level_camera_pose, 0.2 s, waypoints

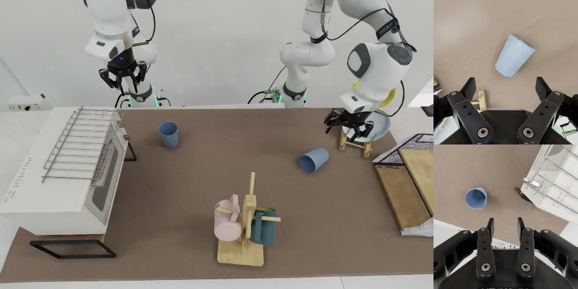R -280 535 628, -7 100 2, -90 -6 -43, 39. L 468 708 582, -7 100 -1, -91 -6 41, 88. Camera 916, 1 80 61, 100 -1 0
R430634407493600502410494457039 L617677396493600499409494541088

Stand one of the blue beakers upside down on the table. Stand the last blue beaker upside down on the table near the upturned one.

R436643415493600499412494454040 L616684399488599493416494554088
